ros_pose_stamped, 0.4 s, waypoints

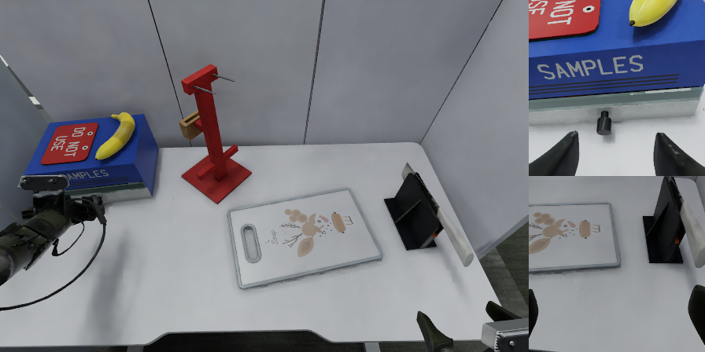R 102 -293 225, 85 8 -53, 12 -99 5, 100. L 362 421 154, 80 17 -58, 12 -98 -13, 50. Camera -11 -10 699, 63 2 -78, 1 -100 -2
right_pose: {position: {x: 0.1017, y: -0.2928, z: 0.2252}, orientation: {x: -0.872, y: -0.066, z: -0.486, w: 0.008}}
right_gripper: {position: 0.0998}
left_pose: {position: {x: 0.3619, y: 0.4214, z: 0.1544}, orientation: {x: -0.888, y: -0.023, z: -0.451, w: 0.086}}
left_gripper: {position: 0.0503}

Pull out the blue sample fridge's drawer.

left_pose: {position: {x: 0.3928, y: 0.4594, z: 0.0737}, orientation: {x: -0.913, y: -0.059, z: -0.402, w: 0.028}}
